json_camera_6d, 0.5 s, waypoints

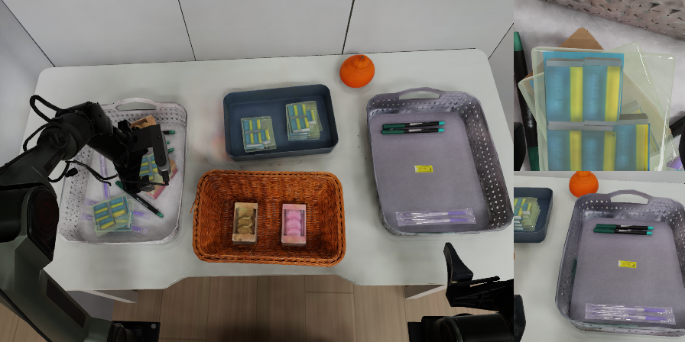R 332 112 568, -1 -61 79, 99 -9 -6, 100. L -245 -6 875, 22 35 91, 25 88 -40, 88. Camera 864, -6 -40 -92
{"right": {"position": [0.332, 0.112, 0.568], "rotation": [-0.109, -0.787, -0.607, 0.994, -0.094, -0.057], "gripper": 0.100}, "left": {"position": [-0.245, -0.006, 0.875], "rotation": [0.944, -0.312, -0.104, 0.248, 0.884, -0.397], "gripper": 0.088}}

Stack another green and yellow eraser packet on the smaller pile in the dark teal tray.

{"right": {"position": [0.332, 0.112, 0.568], "rotation": [-0.110, -0.787, -0.607, 0.994, -0.094, -0.057], "gripper": 0.100}, "left": {"position": [-0.245, -0.005, 0.879], "rotation": [0.944, -0.313, -0.101, 0.249, 0.882, -0.399], "gripper": 0.056}}
